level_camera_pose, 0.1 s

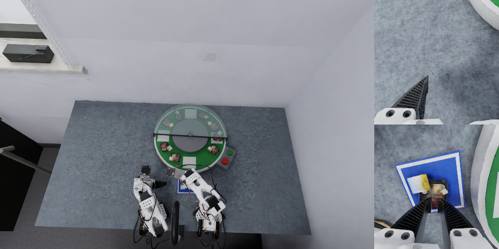R 30 945 206, 2 100 2, 26 -2 97, 12. L -172 934 215, -25 78 57, 96 28 5, 113. Camera 974, 2 89 46, 100 -2 0
R507736301502600502526498597012 L457733304475578557596528505113

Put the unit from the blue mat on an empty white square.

R507736297501600503526496596050 L457733304475578557596527505113
